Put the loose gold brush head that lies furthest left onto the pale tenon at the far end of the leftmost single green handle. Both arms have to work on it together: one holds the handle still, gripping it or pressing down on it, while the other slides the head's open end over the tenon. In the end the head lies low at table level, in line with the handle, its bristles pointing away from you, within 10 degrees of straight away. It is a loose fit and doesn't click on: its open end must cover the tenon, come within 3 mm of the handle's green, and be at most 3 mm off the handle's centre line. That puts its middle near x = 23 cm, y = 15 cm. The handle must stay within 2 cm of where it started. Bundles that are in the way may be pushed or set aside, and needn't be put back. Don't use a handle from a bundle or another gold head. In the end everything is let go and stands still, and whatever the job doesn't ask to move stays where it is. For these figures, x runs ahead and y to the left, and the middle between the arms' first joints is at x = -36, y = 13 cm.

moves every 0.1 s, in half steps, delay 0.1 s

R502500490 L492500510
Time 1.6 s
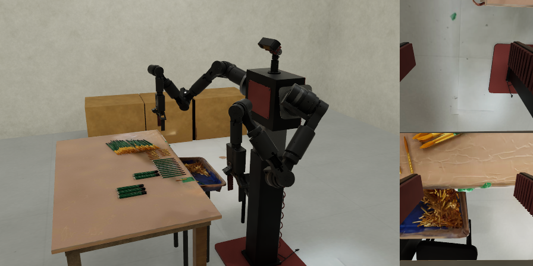C520 R435682775500600499467501594086e470650815 L533682570503600501462501593088e577654560

R504500478499498504500 L484502520
R508502456497498508490 L464504544499500504492e485486494
R512502438496498511491e504504489 L449506564498500506492e475482497
R518504417494498517481e507508486 L437506579495502509486
R523506404492496523489 L427506594494502511493
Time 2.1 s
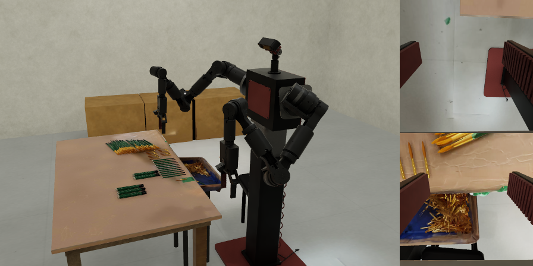C520 R437683766494600497469501595074e470649813 L524683580500600499462501592077e572652561

R524506394490494526482 L422506601496502511489
R526506388489494530489 L419506602495502513493e444486543
R527506399492492533481e348138634 L419506602495502513488e445484544
R526510458499494521489e399204582 L455504558497502508493
R527516455495500524493e438270505 L454504560497500509500
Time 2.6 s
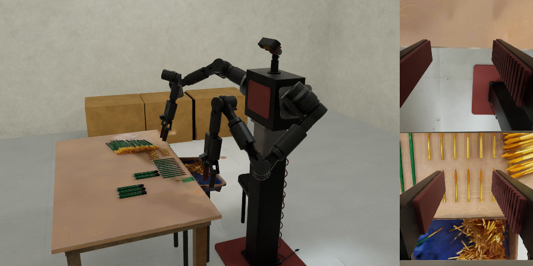C520 R442683737472595487466502594044e458628819 L505685605490599496463500593059e557650574

R525516432493502531490e467366434 L433508584495500513493
R526510401491498537490e487472380 L421510603495502513494
R531502388491490535480 L422514601496502511488
R537506384489492530489 L421516603496502511493
R537508388490494526491 L422522601497500509493
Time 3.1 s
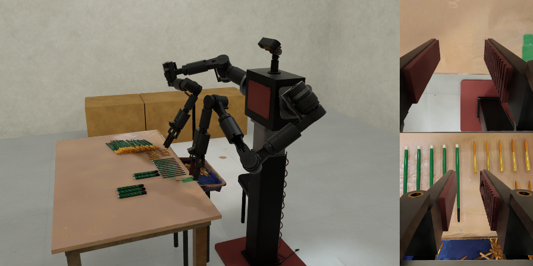C520 R447687717448583481467501594020e452609802 L486688627480598492463500593043e547647588

R536508392494496523500 L423526599498500506500
R533506406494496517500 L435536583
R526506424495496513500 L449540569
R515504448497498509500 L470540540
R512502466 L493534514
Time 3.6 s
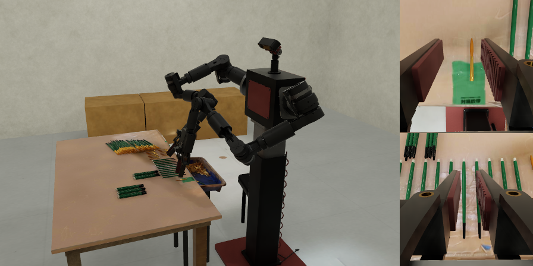C520 R454689694435572476465500594016e461620778 L469696649476597491464500593039e539642603

R508498484 L500518504
R502498494e501490492 L503508499
R501498496
R501496496
R501498496
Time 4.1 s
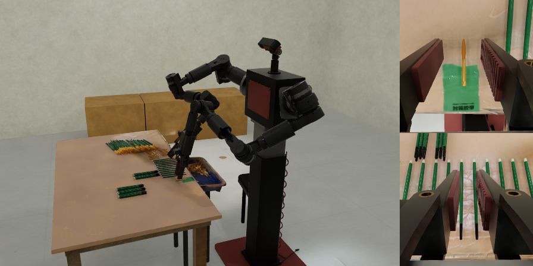C520 R454689692434571475465500594016e462620774 L469699650476597490464500593039e540643605

hold
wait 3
L514506507500500500478
L530512516500500500478
L521516512500500500487
L507518505
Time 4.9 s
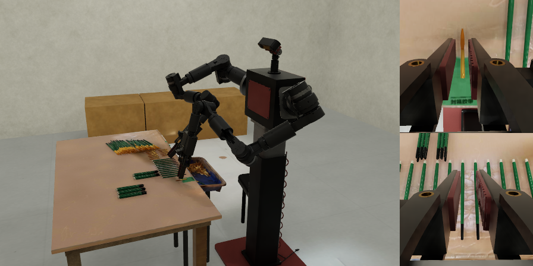C520 R455689691434571475465500594016e462620774 L472700651476597490463500593014e541645605

L500512500e500496489
L500504500e495494490
hold
hold
hold
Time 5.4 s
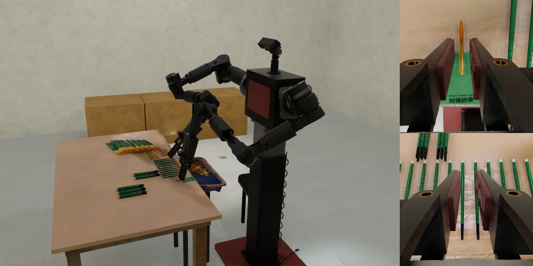C520 R455689691434571475465500594016e462620774 L473703652476597490463500593016e542645604

hold
L500508500
L500514500
L500510500500500500495
L500502500500500500495
L500502500500500500495
L499502502500500500495
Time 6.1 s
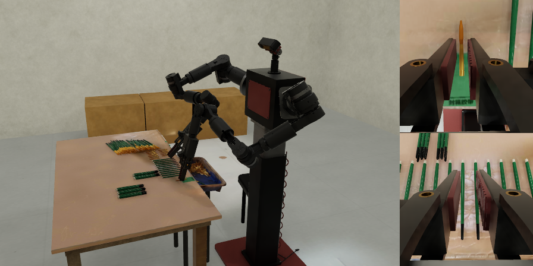C520 R455689691434571475465500594016e462620774 L472704652476597490463500593012e542645604

L499502502500500500495
L503500499500500500495
L504498500
hold
hold
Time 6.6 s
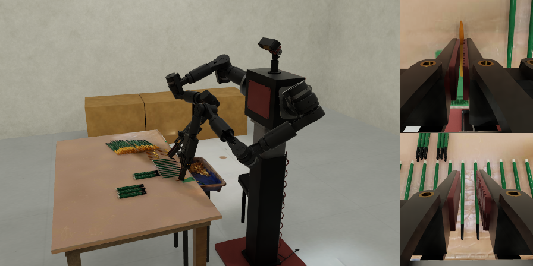C520 R455689691434571475465500594016e462620774 L472703652476596490464500593004e542645604

L500500500500500500509
hold
hold
hold
R504500489 L494488498
R506498479 L490476498
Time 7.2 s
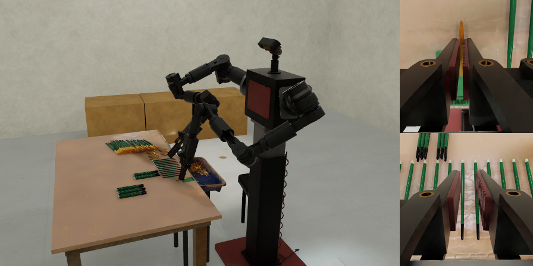C520 R455689691434571475465500594016e463620773 L472703652476597490464500593004e541644604

R512498449 L454474498
R516500427 L421476494
R525506405 L390484491502502501500
R527510393 L373494491e452422531
R527522403 L382502497500500500500
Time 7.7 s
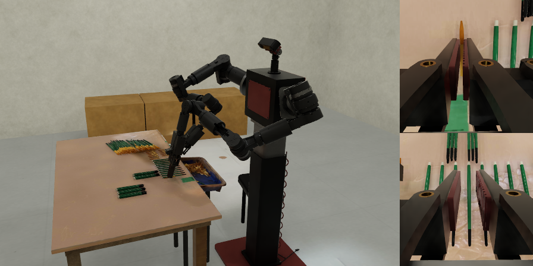C520 R458690675434571476465499594016e470621762 L455699650476597491465500594004e534635608

R522534423e559528449 L401504504
R513534460e539528474 L436510511
R509532486 L465508519
R503516497 L486504516
R498506499 L496500505
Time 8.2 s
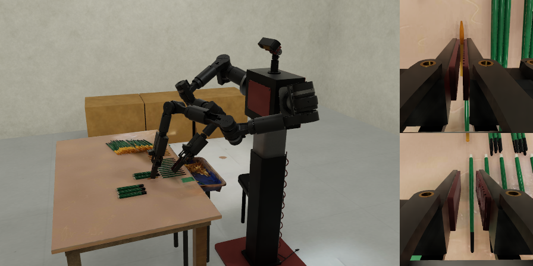C520 R462697661434571475465500594016e480625752 L436701652476597491465500594004e528621621

R500500500
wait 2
R490510503 L500504504
R483518505 L502508505
R492522504 L502508505499502502500
R500522500 L502508505
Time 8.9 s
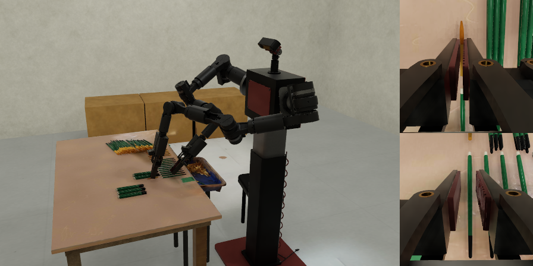C520 R460699661434571475464500593016e480626753 L436702653476597491465500594004e528621622

R503514499 L504506501
R503504499
hold
hold
hold
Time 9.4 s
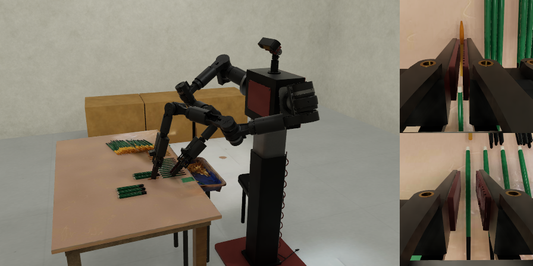C520 R460702661434571475465500594016e481628753 L437703654475596491466500594004e529622622

R500504500 L506502496
R500508500 L512502492
R502506501500502500495 L509502493
R502502501500502500495 L503502497
R500500500500500500495
R500500500500500500495
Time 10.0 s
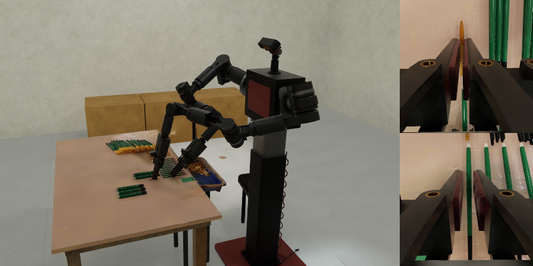C520 R460703661434571475465500594010e481628753 L438703653475596491466500594004e529624619

R500500500500500500495
R500500500500500500495
hold
hold
R500500500500500500509
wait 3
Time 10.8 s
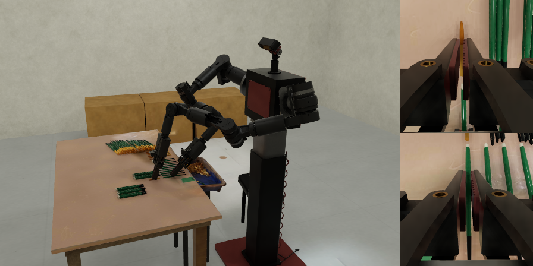C520 R460703661434571475465500594004e481628753 L438703653475596491466500594004e529624619

hold
L515500506
L530502511
L521504508
L506504502
hold
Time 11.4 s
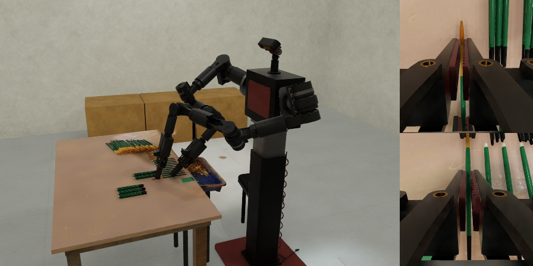C520 R460703661434571475465500594004e481628753 L442703655475596491466500594004e530627617

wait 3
R500500500500500500514 L500500500500500500515
R500500500500500500509 L500500500500500500515
R500500500500500500506 L500500500500500500511
hold
hold
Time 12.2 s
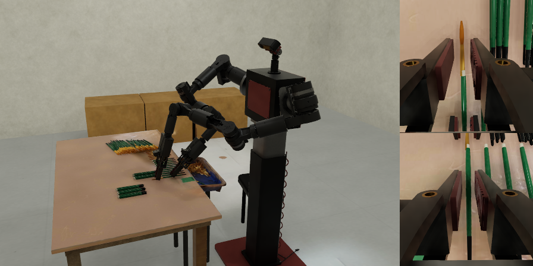C520 R460702661434571475465500594013e481628753 L442703654475596491466500594017e530627617

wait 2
R500490500 L500488500
R500482500 L500476500
R501462503 L503452497
R500442504 L503430491
R506442530 L519434460
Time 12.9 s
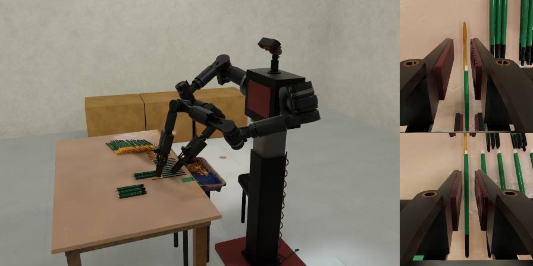C520 R461698662434571476465500594013e480626753 L443697654475596491466501594017e529625615

R510448559 L536446432
R510468566 L540466425e512516411
R509484563 L538480427e515518418
R509492546e486514527 L526492446
R504496529e494514517 L517496466
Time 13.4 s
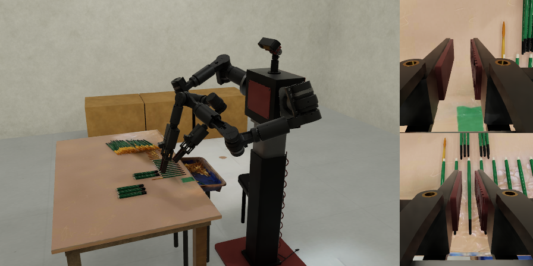C520 R463688675434571475465500594013e473623759 L451686639475596491466500594017e531627600

R503498514 L508498484
R500500504 L502500494
hold
hold
hold
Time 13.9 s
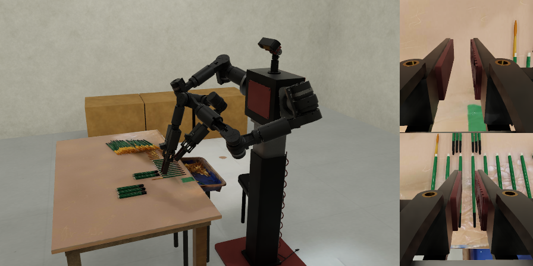C520 R464688678434571475465500594013e472625761 L453686636475596491466500594018e532628596

hold
hold
hold
hold
hold
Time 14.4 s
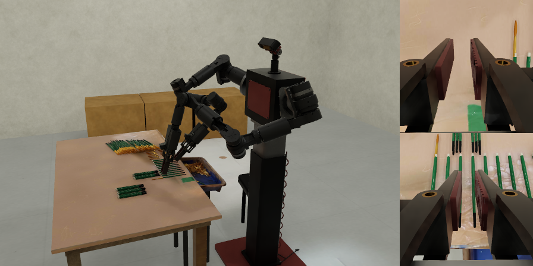C520 R464688678434571475465500594013e472625761 L453686636475596491466500594018e532628596

hold
hold
hold
hold
hold
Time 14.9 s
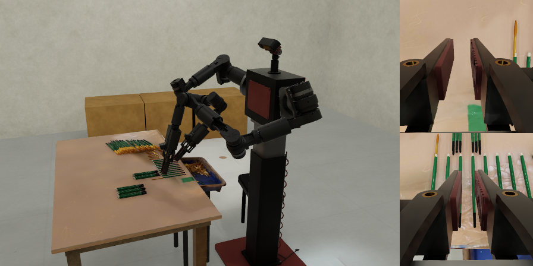C520 R464688678434571475465500594013e472625761 L453686636475596491466500594018e532628596

done
